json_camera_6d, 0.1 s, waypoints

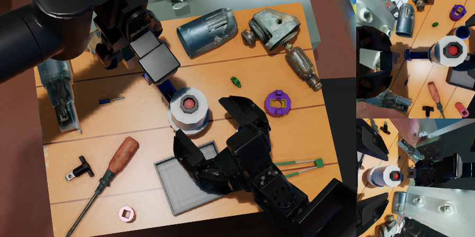R 32 -11 893, -52 -58 62, 80 -59 11, 82. L -85 -128 951, 0 19 98, -81 58 -11, 48. Camera 1016, 0 -19 -98
{"right": {"position": [0.032, -0.011, 0.893], "rotation": [-0.301, -0.557, -0.774, 0.799, -0.590, 0.113], "gripper": 0.082}, "left": {"position": [-0.085, -0.128, 0.951], "rotation": [0.592, 0.791, -0.154, -0.806, 0.582, -0.108], "gripper": 0.048}}

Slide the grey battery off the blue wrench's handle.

{"right": {"position": [0.032, -0.011, 0.893], "rotation": [-0.302, -0.557, -0.774, 0.801, -0.588, 0.110], "gripper": 0.082}, "left": {"position": [-0.109, -0.123, 0.970], "rotation": [0.592, 0.791, -0.155, -0.806, 0.582, -0.111], "gripper": 0.034}}
